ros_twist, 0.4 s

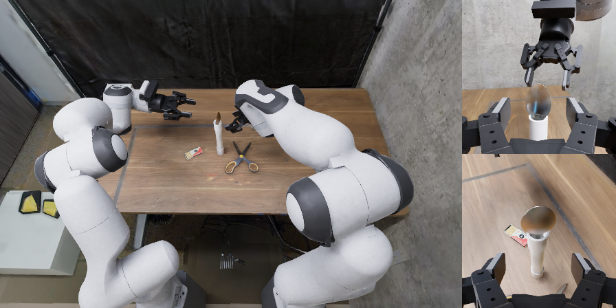R 574 -8 276, 30 63 -72, 91 -42 1, 66. L 619 157 301, -17 -98 -5, -99 17 0, 56. Camera -97 -27 1106, 53 2 -85, 1 -100 -2

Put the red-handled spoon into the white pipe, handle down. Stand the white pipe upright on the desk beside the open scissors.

right_twist: {linear: {x: -0.003, y: -0.009, z: 0.016}, angular: {x: 0.00, y: 0.00, z: 0.00}}
right_gripper: {position: 0.066}
left_twist: {linear: {x: 0.000, y: 0.000, z: 0.000}, angular: {x: 0.00, y: 0.00, z: 0.00}}
left_gripper: {position: 0.056}
